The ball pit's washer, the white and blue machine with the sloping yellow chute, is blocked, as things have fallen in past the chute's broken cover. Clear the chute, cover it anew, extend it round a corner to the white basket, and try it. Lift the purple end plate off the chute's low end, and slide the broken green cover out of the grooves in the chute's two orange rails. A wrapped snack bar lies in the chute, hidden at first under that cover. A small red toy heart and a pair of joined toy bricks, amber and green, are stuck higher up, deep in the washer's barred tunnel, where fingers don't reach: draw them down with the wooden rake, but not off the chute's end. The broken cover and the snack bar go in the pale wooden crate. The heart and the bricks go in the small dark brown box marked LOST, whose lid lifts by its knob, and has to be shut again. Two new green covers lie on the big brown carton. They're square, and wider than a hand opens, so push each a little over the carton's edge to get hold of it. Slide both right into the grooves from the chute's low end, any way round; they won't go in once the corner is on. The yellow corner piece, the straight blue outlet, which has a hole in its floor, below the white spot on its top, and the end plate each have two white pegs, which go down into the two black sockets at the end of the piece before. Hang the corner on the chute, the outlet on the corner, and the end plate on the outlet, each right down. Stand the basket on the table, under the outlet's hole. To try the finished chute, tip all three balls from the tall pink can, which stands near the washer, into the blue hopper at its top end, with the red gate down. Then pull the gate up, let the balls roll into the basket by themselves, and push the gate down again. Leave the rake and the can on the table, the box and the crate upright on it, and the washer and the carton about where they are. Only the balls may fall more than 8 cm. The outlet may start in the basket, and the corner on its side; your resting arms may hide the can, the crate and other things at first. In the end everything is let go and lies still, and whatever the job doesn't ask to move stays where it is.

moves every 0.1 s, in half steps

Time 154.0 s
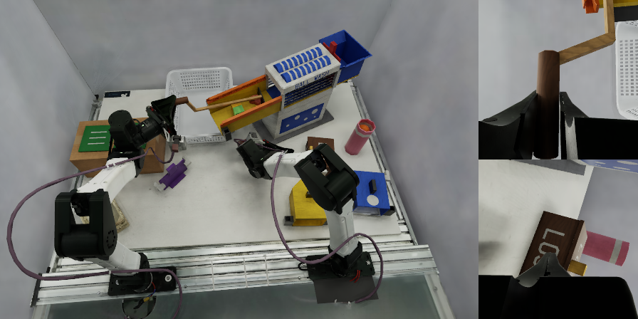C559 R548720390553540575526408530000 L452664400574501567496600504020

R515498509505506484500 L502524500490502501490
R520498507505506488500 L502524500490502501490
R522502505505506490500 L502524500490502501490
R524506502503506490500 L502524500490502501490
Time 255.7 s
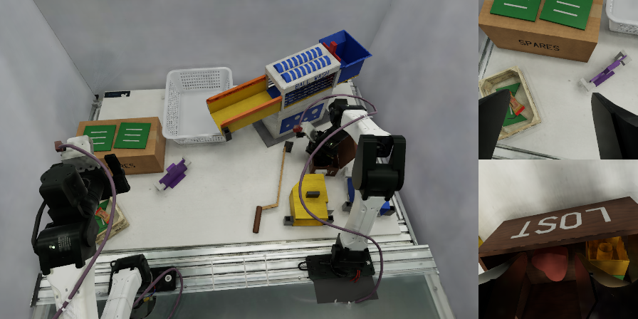C559 R574727381466594503534509594050 L414659335480543588598501522082

hold
hold
hold
hold
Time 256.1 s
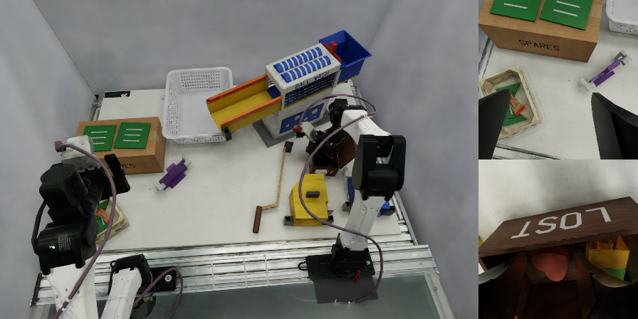C559 R574727381466594503534509594050 L414659335480543588598501522082

R500476500
R500452500
R500424500
R502396504
R506378506504506500500
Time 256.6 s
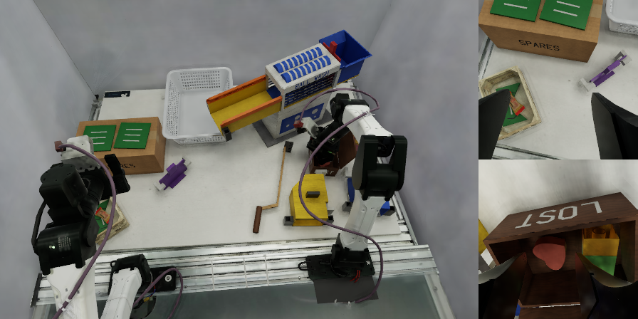C559 R574721382466594503534509594050 L414659335480543588598501522082

R510368501504510500500
R518370497504522504500
R524374496503532508500
R535388492501542510460
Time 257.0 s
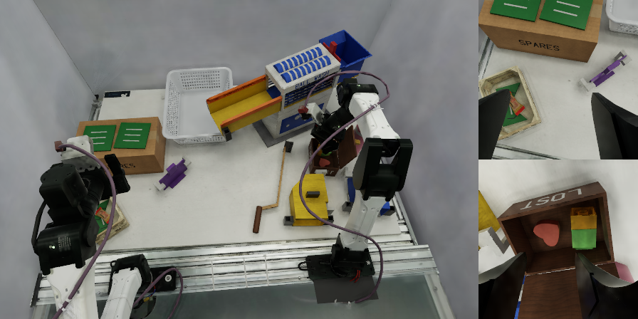C559 R575707385465593507539508592045 L414659335480543588598501522082

R539396492501546512460
R537406490503546514460
R533412492505546516487
R533418492507546518494
